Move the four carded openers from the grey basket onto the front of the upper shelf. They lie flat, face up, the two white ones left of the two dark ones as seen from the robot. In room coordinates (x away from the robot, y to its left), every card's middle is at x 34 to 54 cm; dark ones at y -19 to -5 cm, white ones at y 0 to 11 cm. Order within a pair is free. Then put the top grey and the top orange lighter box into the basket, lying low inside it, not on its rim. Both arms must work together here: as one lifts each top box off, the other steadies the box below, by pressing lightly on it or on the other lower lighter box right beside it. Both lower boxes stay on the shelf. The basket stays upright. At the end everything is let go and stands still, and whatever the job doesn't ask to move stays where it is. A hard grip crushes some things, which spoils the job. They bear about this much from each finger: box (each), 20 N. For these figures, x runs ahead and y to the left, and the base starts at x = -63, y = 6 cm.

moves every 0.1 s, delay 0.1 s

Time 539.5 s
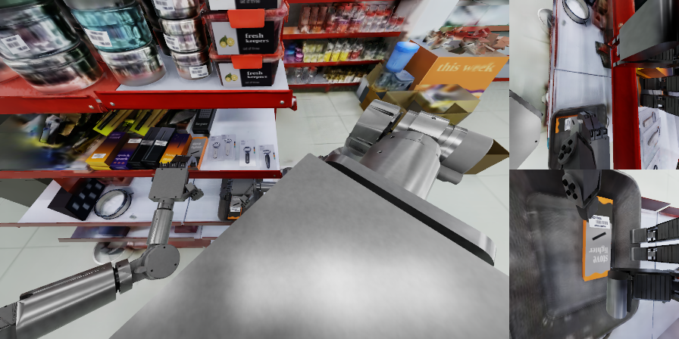C554 R476693340487598488580503440068e582616340 L439632329515596522454487588109e400576225 E455555

R501495471500503504500e510510481
R502492462499505504500e514512473
R505490459499507504500e518512466
R509487461499509504500e521511461
R513485465499511502500e523508459
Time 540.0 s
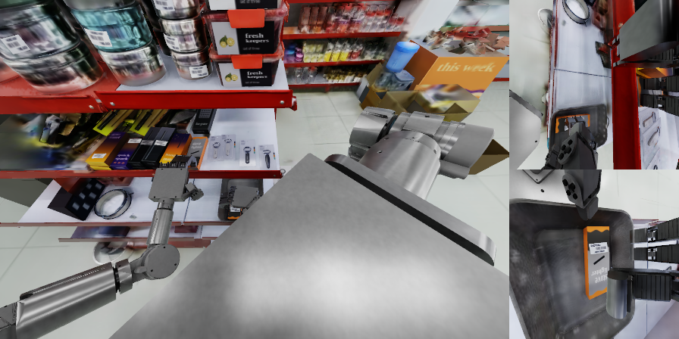C554 R477689323479597491574510433068e588621327 L439632329515596522454487588109e400576225 E455555

R516485472499512500500e523505460
R518487480498512499500e521502463
R517490486498511499500e517500468
R515494491499509498500e513499475
R510497495499505498500e508499485
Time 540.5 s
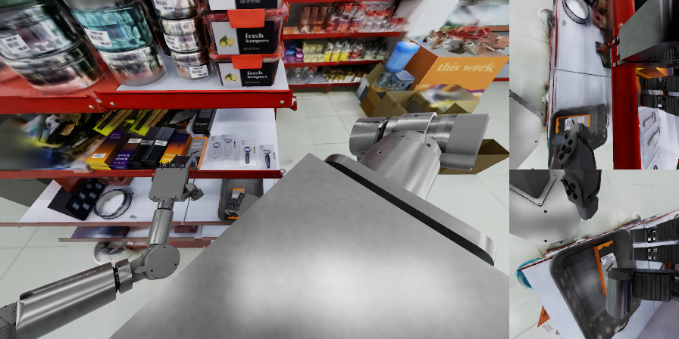C554 R485682312478597495559509419068e598622308 L439632329515596522454487588109e400576225 E455555

R504499498e503500495
hold
hold
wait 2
R499497499e500501498
R497489497501501500500e502500496
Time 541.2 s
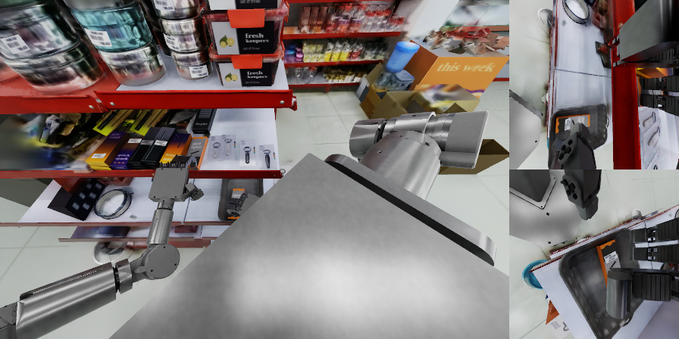C554 R487680311479598495556508417068e601622305 L439632329515596522454487588109e400576225 E455555

R496479494e504499494
R496469491501501501500e507498492
R496462490e509497490
R497457491500501500500e510497489
R500455494e510496488
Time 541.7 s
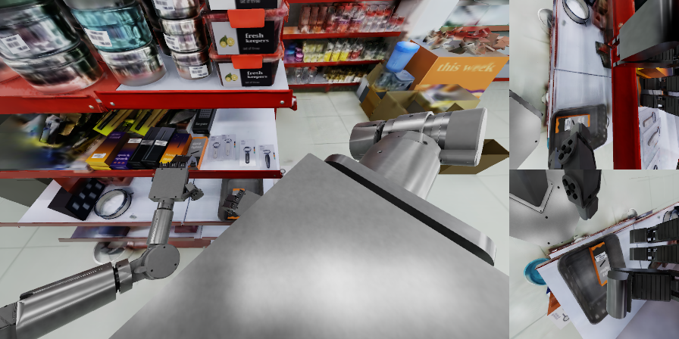C554 R485665308479598499554511417068e604621301 L439632329515596522454487588109e400576225 E455555

R502454497498501500500e511495488
R504456499e510495488
R506461502497501501500e509495490
R506469504497501501500e508496492
R505477504e506497493
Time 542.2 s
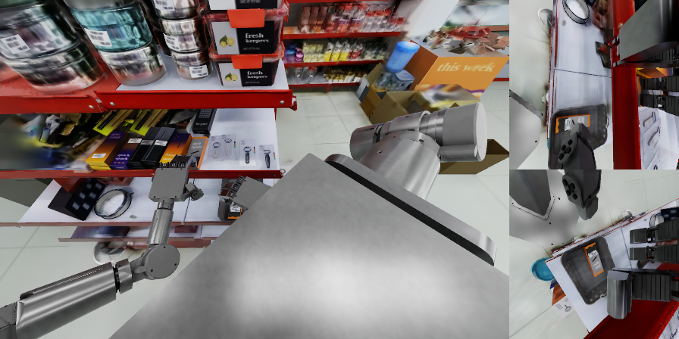C554 R487641308479598498552509415068e609618295 L439632329515596522454487588109e400576225 E455555

R503487503e504498496
R501496501e502500499
hold
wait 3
R499499502e500501501
R494495506501499503500e499502504
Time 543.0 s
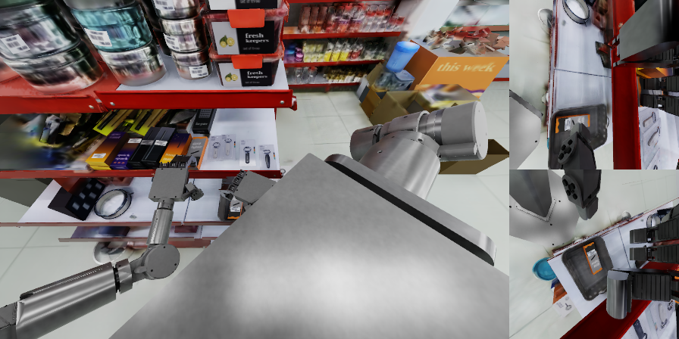C554 R488636309479598497552508415068e610617294 L439632329515596522454487588109e400576225 E455555

R488491510502497506500e497502507
R484487515503495507500e495504511
R481483519503494507500e493504514
R481480522504493507500e491505516
R481479523505491507500e491504518
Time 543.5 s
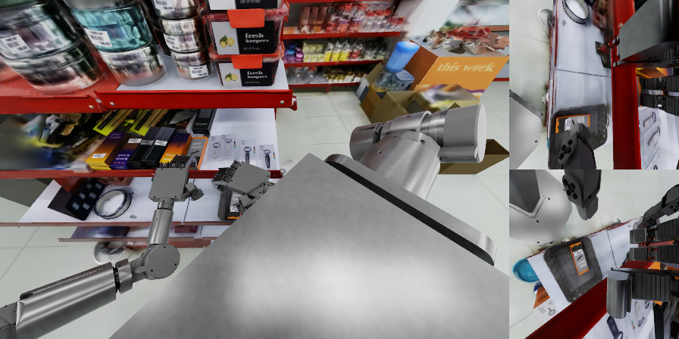C554 R480629316468595497558517420068e607619299 L439632329515596522454487588109e400576225 E455555

R483480525506491505500e490504519
R487483527505491503500e489503520
R491485528504491501500e489502520
R496488531505493497500e488502519
R500490534504495494500e487501518
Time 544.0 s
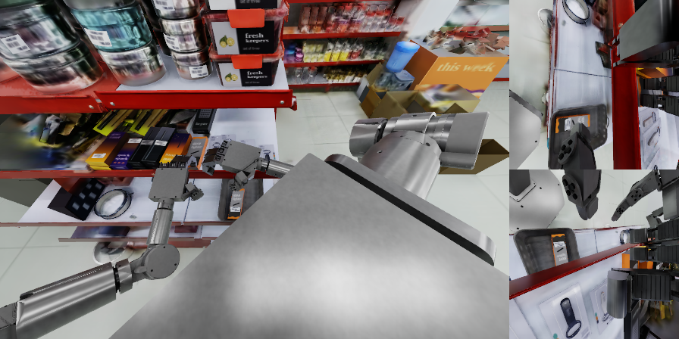C554 R473620330463593498569527433068e602620309 L439632329515596522454487588109e400576225 E455555

R504491533499497494500e488500518
R509494538501500492500e489499517
R513494536499502492500e490499515
R515494535497504493500e491499513
R516495533497506493500e491499512
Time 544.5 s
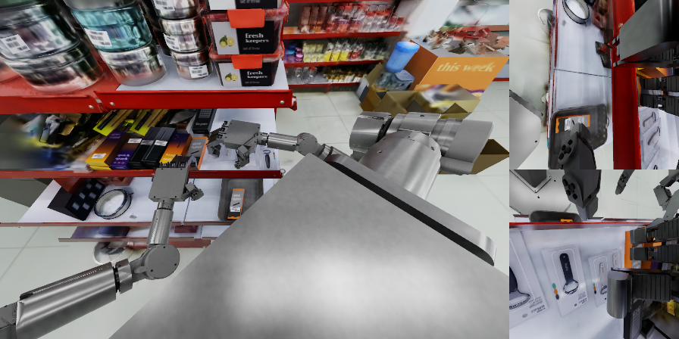C554 R477616349475597495573516433068e596620318 L439632329515596522454487588109e400576225 E455555

R516495529497506494500e492499510
R513495524497505496500e494499508
R510496516497505497500e495499506
R506498509499503498500e497500503
R502500504e499500501
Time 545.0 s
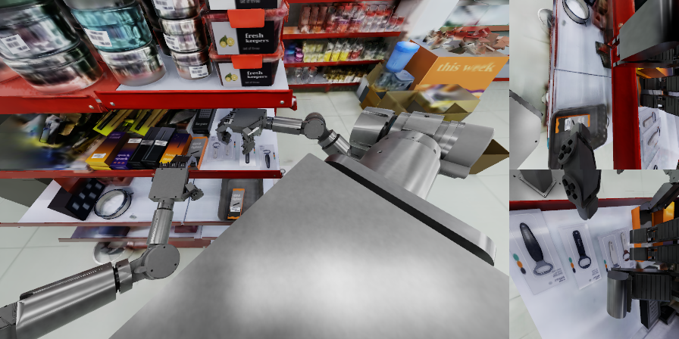C554 R484613362483598491567505426068e592619322 L439632329515596522454487588109e400576225 E455555

hold
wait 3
R496502506e492503500
R485506520500502499500e469508499
R469507529500503499500e443510498
R455503524499500499500e426505498
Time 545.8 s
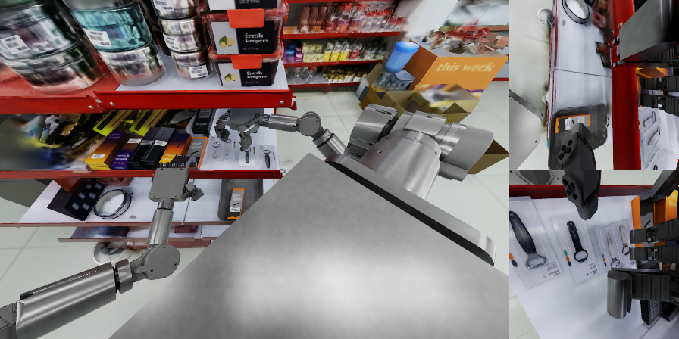C554 R480615368484598493566505425068e583620322 L439632329515596522454487588109e400576225 E455555

R445497510498495500500e422496498
R446490497498492501500e432490498
R462490492498493501500e456490498
R485495495500497501500e483496499
R497499499
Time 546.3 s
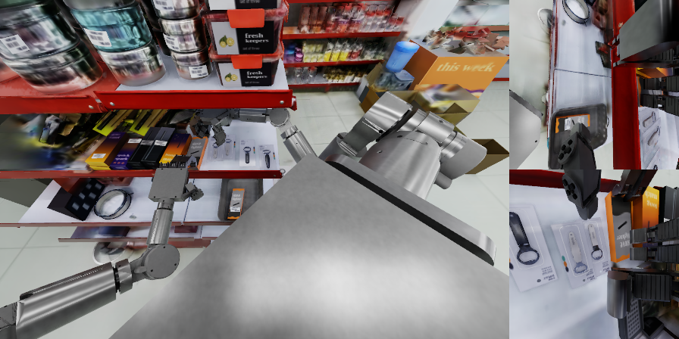C554 R457612371485598490572503431068e552619322 L439632329515596522454487588109e400576225 E455555

hold
hold
hold
R492502501499501500500e493499499
R471505500498503500500e478495493
R449506496498504500500e462489487
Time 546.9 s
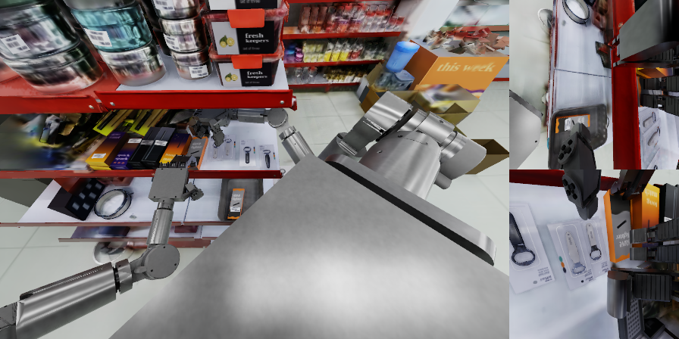C554 R454614372485598489571503429068e549618320 L440632329515596522454487588109e400576225 E455555

R437503487500503500500e456484483
R441497481e461483483
R461495484502500500500e475487489
R485497493e490495495
R497499499
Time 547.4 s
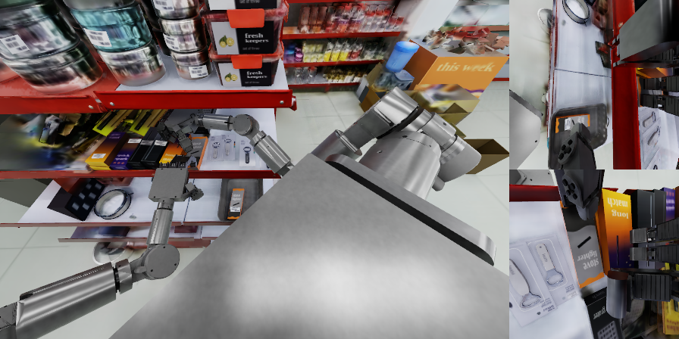C554 R428613365485598490569503427068e531611314 L439632329515596522454487588109e400576225 E455555

hold
hold
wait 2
R501503503499497497525
R502505506498494493525
R503505507498493492510
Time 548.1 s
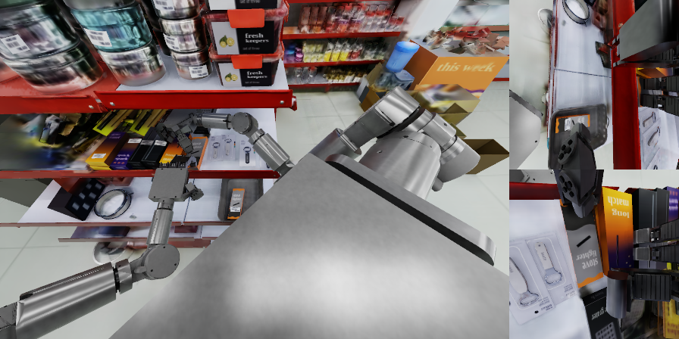C554 R428614366489599489571500429087e531610317 L439632329515596522454487588109e400576225 E455555

R503504506498492493500
R502507504499495496500
R500509502
R500506500
R501503500
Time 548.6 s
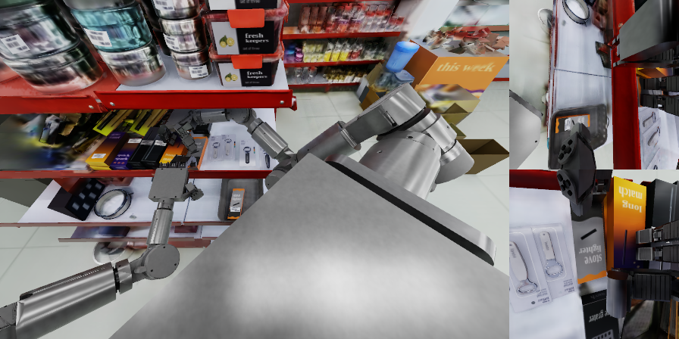C554 R429618368498599487576493436091e531606326 L439632329515596522454487588109e400576225 E455555

R501503499
R503503500
R506501501e508505505
R507501501e509505505
R504501501
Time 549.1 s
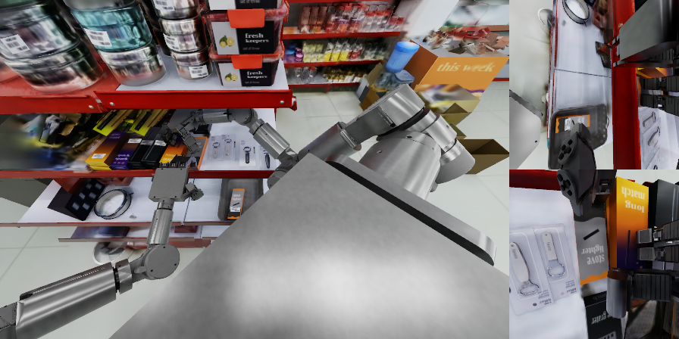C554 R430618368497599486576493436093e533608326 L439632329515596522454487588109e400576225 E455555

R503501500
R504501500
R505501500
R505501501
R504501501
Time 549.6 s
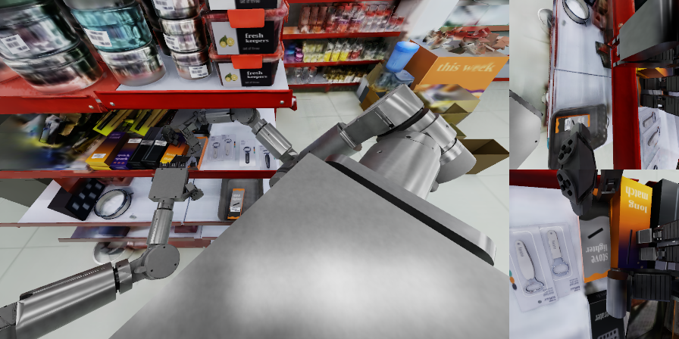C554 R433618368498599487576493436094e534609327 L439632329515596522454487588109e400576225 E455555

R503501500
R502501500
R502500500e506503504
R503501500e506503505
R503501501
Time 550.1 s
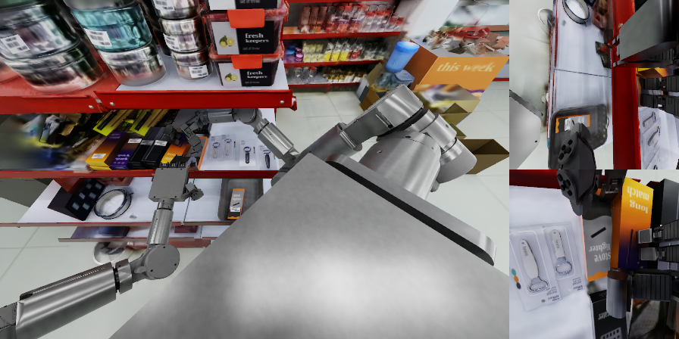C554 R434618369497599486576493435094e536609328 L439632329515596522454487588109e400576225 E455555

R502501501
R502501500
R503500500
R503501500
R502501500
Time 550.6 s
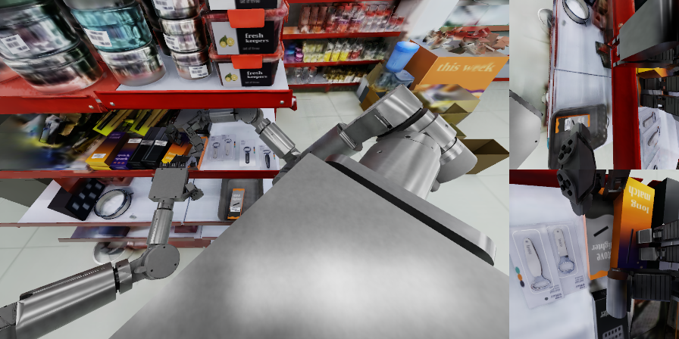C554 R436618369497599487576493436094e537610328 L439632329515596522454487588109e400576225 E455555

R502501500
R502501500
R502501500
R502500500
hold
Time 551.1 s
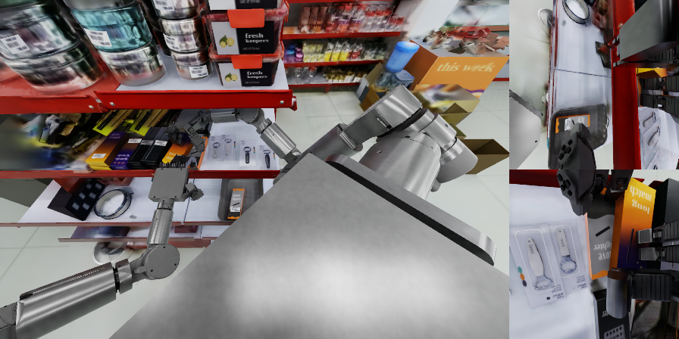C554 R437618369497599487576493436094e538610328 L439632329515596522454487588109e400576225 E455555

Re504502504
Re504502504
hold
hold
hold
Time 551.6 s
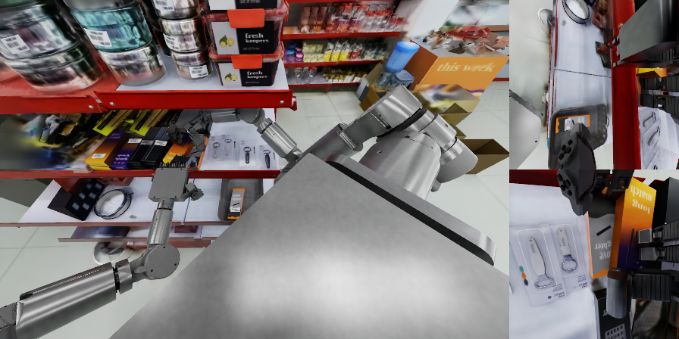C554 R437618369498599487576493436094e539611329 L439632329515596522454487588109e400576225 E455555

R502501500
R504501500
R502499500
R500497500
R498495500
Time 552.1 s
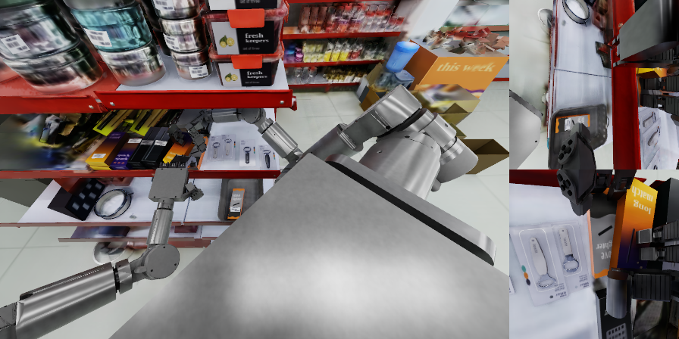C554 R438618369498599487576493436094e539611329 L439632329515596522454487588109e400576225 E455555

R497494500
R497492500500500503500
R496490499501500506500
R498495499501501504500
hold
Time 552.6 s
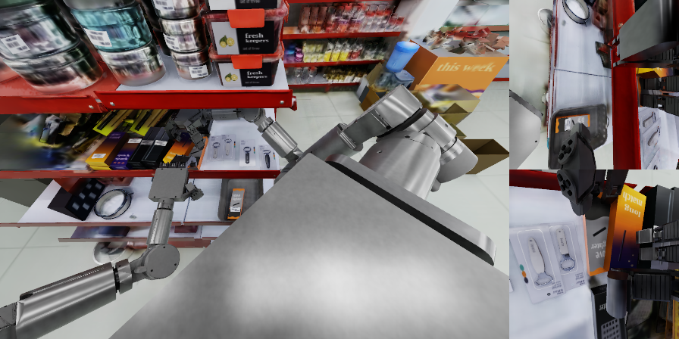C554 R437614369493599488576497435094e539611329 L439632329515596522454487588109e400576225 E455555

hold
hold
hold
R495501500500501500494
R491502500500503501494
R491502500501504501500
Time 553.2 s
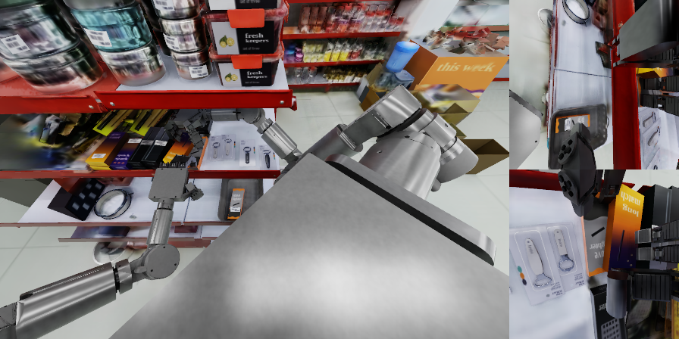C554 R435614369492599488575498434087e538611328 L439632329515596522454487588109e400576225 E455555

R492501500501503500500
R493501500500503500500
R493502500
R494502500501502500500
R495501501
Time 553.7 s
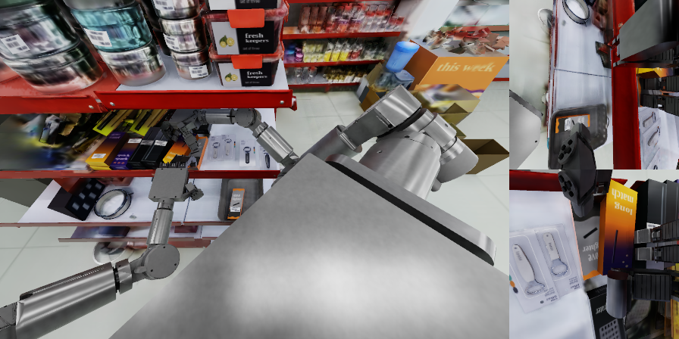C554 R431615369491599489571498430086e535610324 L439632329515596522454487588109e400576225 E455555

R495501501500502500500
R495501500500502501500
R496501500501502501500
R497501500
R497501500
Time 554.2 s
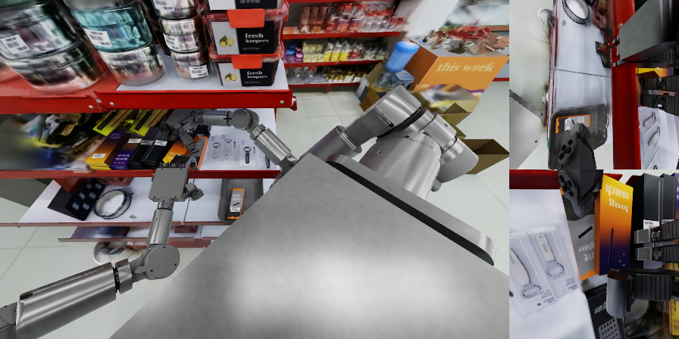C554 R429615370490599490569500427086e533610322 L439632329515596522454487588109e400576225 E455555

R499502500e496499493
R499502500e496500492
R498503499
R499503500
R500503500
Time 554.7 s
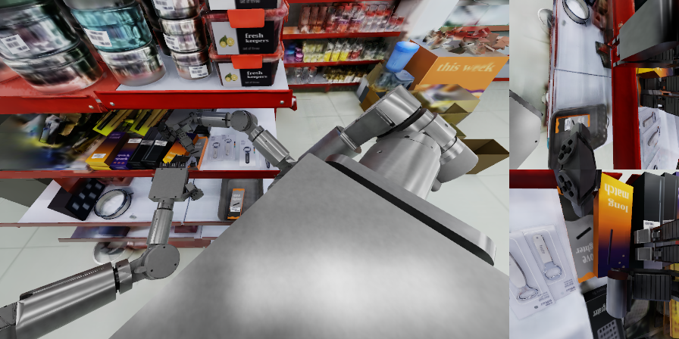C554 R428616369490599491569500427086e532610320 L439632329515596522454487588109e400576225 E455555

R500502500501501501500
R500502500
R499503500
R499503500
R500503500
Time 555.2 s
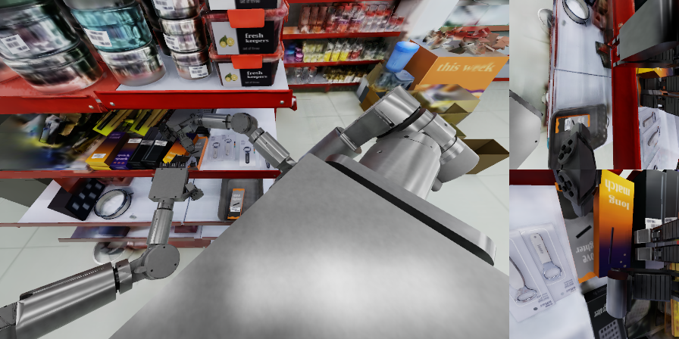C554 R428617370489599491568501427086e532610319 L439632329515596522454487588109e400576225 E455555

R500503500
R499503500e497500494
Re496499494
hold
hold
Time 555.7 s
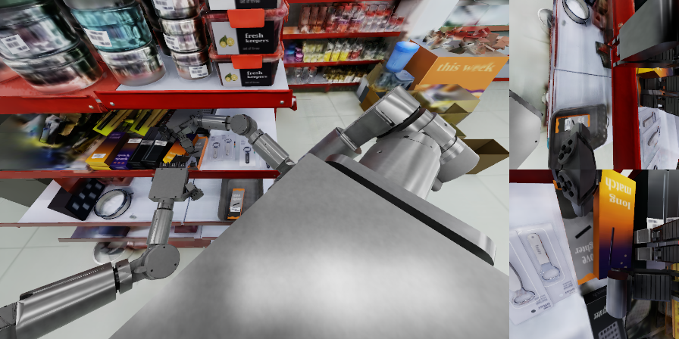C554 R427618369489599492568501427086e531610318 L439632329515596522454487588109e400576225 E455555

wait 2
R500502500
R500504500
R500504500
R500504500
R500504500
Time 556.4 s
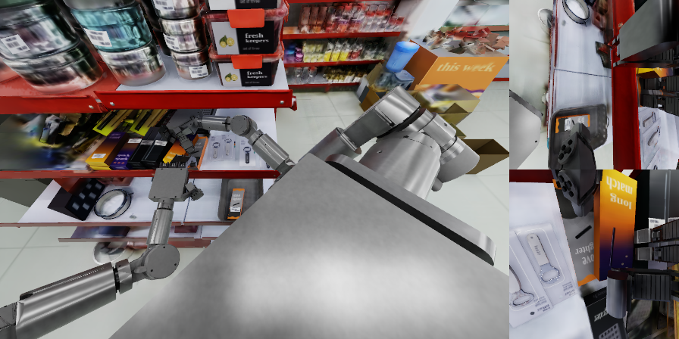C554 R427619369489599491568501427086e532610318 L439632329515596522454487588109e400576225 E455555

R500503500
R500503500
R500503500
R500503500
R500503500e498500494
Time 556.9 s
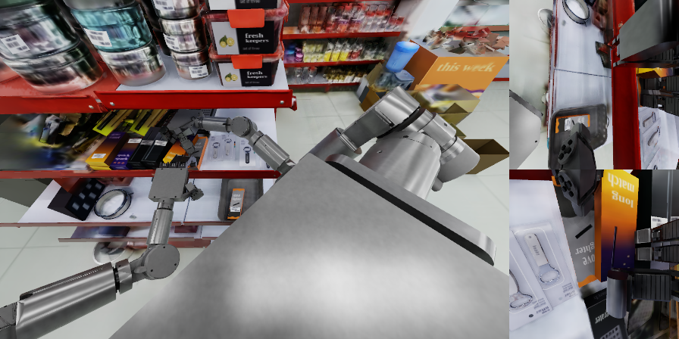C554 R427620369488599491568501427086e532611317 L439632329515596522454487588109e400576225 E455555

R501504500e498500493
R500503499
R500503499
R500504499
R500504500
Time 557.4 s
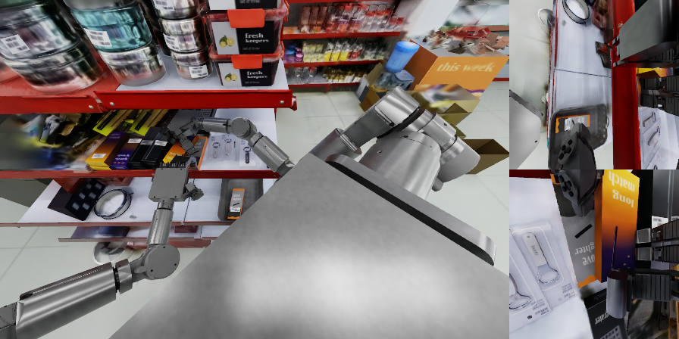C554 R427621369488599492568502427086e532611316 L439632329515596522454487588109e400576225 E455555

R500503500
R501503500
R501503500
R500502499
hold
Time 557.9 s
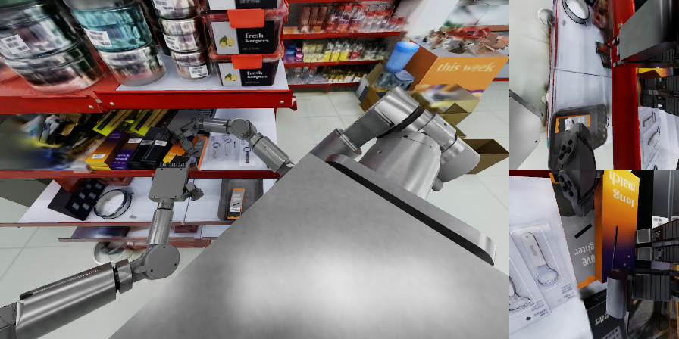C554 R427621369488599492568502427086e532611316 L439632329515596522454487588109e400576225 E455555

R500502500
R500502500
R501502499
R501502500
R500502500
R500502499
hold
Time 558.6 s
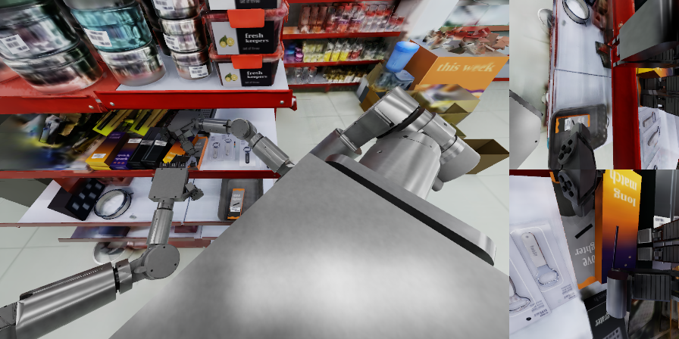C554 R427622369488599492568502427088e532611316 L439632329515596522454487588109e400576225 E455555

hold
hold
R500502500500500500493
R500503500500500500493
R500503500500499500487
R499501500500500500487
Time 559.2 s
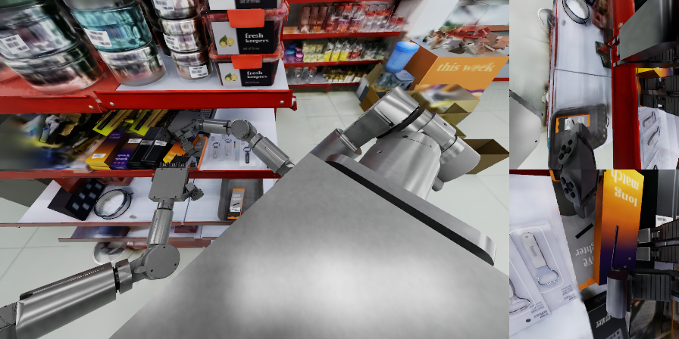C554 R427623369488599492568502427072e532611316 L440632329516596523454487588109e400576225 E455555

R498501500500500500487
R498501501500500500487
R498501501500500501487
R498501500500500500493
R498500501500500500493e495498496
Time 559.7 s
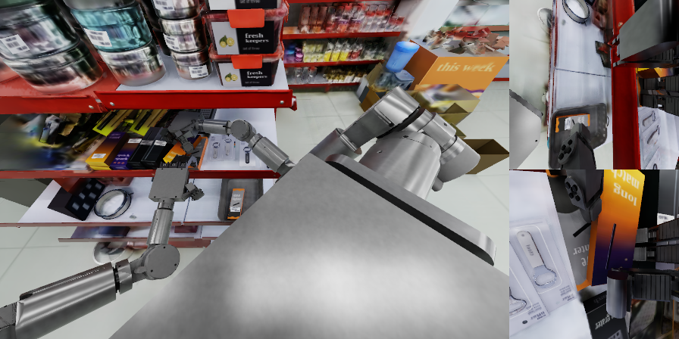C554 R426623370488599492568502427062e532611317 L440632329516596522454487588108e400576225 E455555

R499500501500500500493
hold
hold
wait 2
R500495502
R500489504
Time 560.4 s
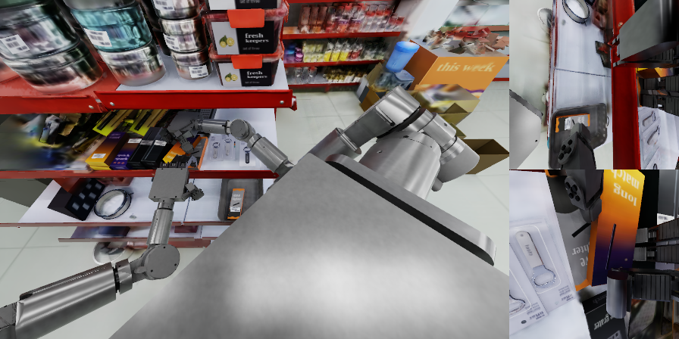C554 R426623370489599492568502427061e531610316 L440632329516596522454487588108e400576225 E455555

R500492503
R501492504501500501490
R503490506500500502490
R504489506
R504488507500500502490
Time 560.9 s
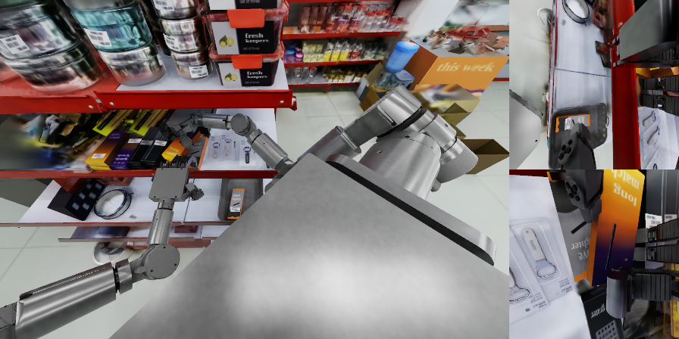C554 R427618372487599492568502427061e530609318 L440632329516596522454487588108e400576225 E455555

R503490506
R501496502
hold
hold
hold
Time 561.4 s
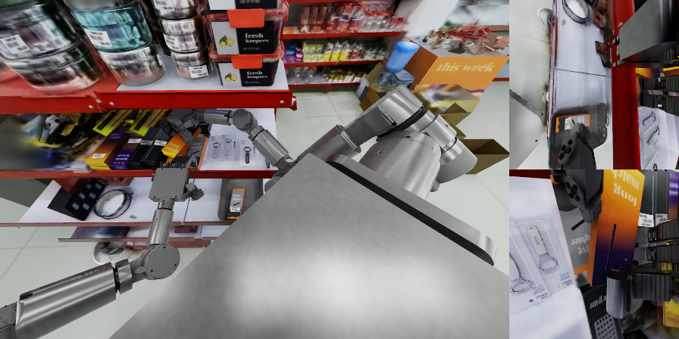C554 R428615374486599492568504427061e530608319 L440632329516596522454487588108e399576225 E455555

L501495499
L502489498
L501491499
L501492496
L501491492
L501491491e494488501
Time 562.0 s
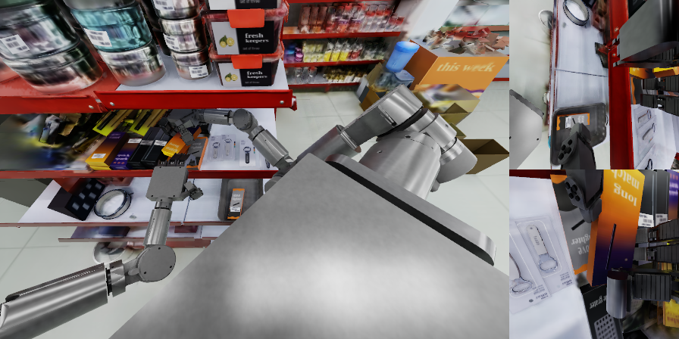C554 R428615374486599492568504427061e530608319 L440627327515596522454487588108e398573225 E455555

L501491491e494488501
L500493493
L498494492
L497494490
L497494489
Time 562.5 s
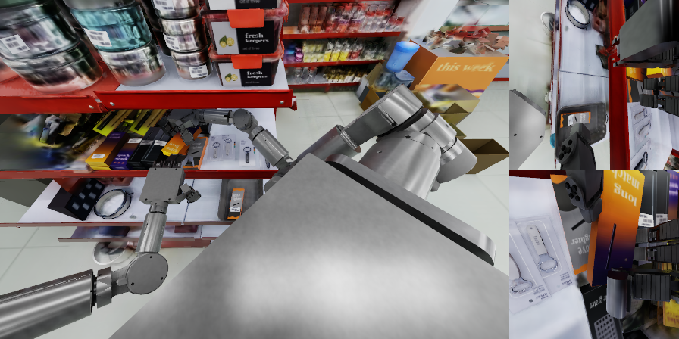C554 R428615374486599492568504427061e530608319 L440623323515596522454487588108e394568225 E455555

L497494488
L496494488
L496494489e488501492
L497494489e487503491
L498495491
